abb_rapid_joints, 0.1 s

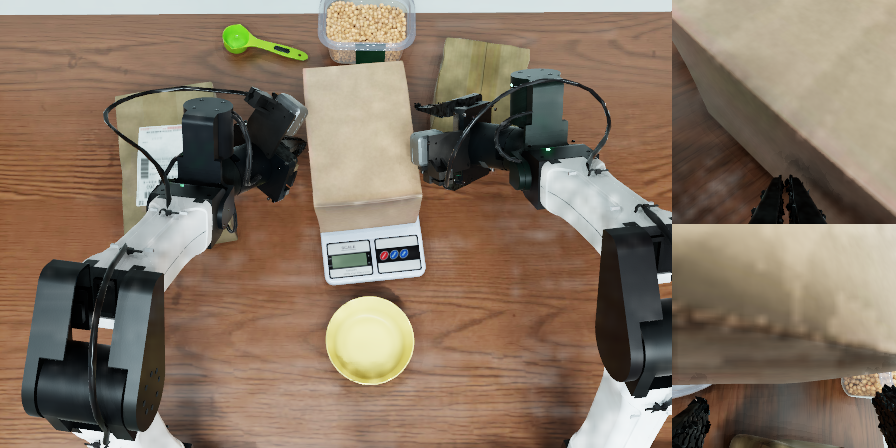R joints 9 116 70 0 -42 -87, 471 -79 107, 44 72 -54, 74 5 67, 69. L joints -9 107 59 8 30 18, 455 100 111, 58 -59 -56, -67 -74 8, 0. Camera 39 34 921, 35 2 -94, 0 -100 -2
T_ROB_R: MoveAbsJ [9.1,115.6,70.1,0.0,-41.6,-87.0], vmax, fine, tool0;
T_ROB_R: g_MoveTo 69.3;
T_ROB_L: MoveAbsJ [-8.6,107.2,58.5,8.0,30.4,18.1], vmax, fine, tool0;
T_ROB_L: g_MoveTo 0.0;

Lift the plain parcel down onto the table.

T_ROB_R: MoveAbsJ [7.5,115.8,70.3,-0.1,-41.6,-86.9], vmax, fine, tool0;
T_ROB_R: g_MoveTo 70.4;
T_ROB_L: MoveAbsJ [-7.0,107.1,58.7,8.3,29.4,18.7], vmax, fine, tool0;
